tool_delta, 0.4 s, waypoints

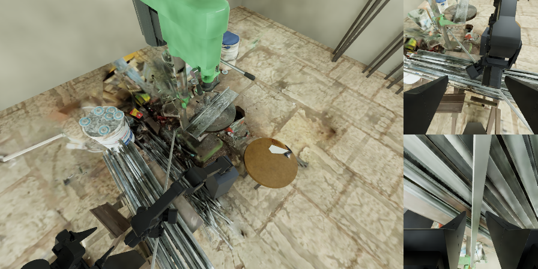R -200 912 93, 3 94 34, -100 1 6, 30. L -331 654 -23, 44 64 62, 80 3 -60, 86. Camera 896, 0 86 51, 100 0 0

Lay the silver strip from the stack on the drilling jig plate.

R500500501499500500470 L500500500500500500500
